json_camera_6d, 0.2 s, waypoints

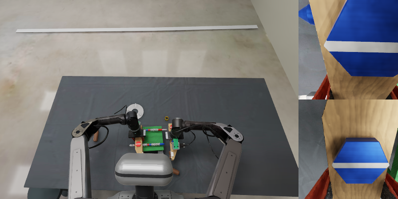R 156 250 1108, 2 50 86, -100 3 0, 46. L -67 268 1114, 14 69 71, 99 -11 -9, 46. Camera 1212, -2 -50 -87
{"right": {"position": [0.156, 0.250, 1.108], "rotation": [0.030, 0.864, -0.502, -0.999, 0.034, -0.001], "gripper": 0.046}, "left": {"position": [-0.067, 0.268, 1.114], "rotation": [-0.010, -0.715, 0.699, 0.990, -0.107, -0.095], "gripper": 0.046}}

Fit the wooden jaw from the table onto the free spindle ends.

{"right": {"position": [0.131, 0.254, 1.107], "rotation": [0.059, 0.862, -0.504, -0.998, 0.057, -0.021], "gripper": 0.000}, "left": {"position": [-0.066, 0.267, 1.114], "rotation": [-0.019, -0.711, 0.703, 0.991, -0.108, -0.082], "gripper": 0.002}}
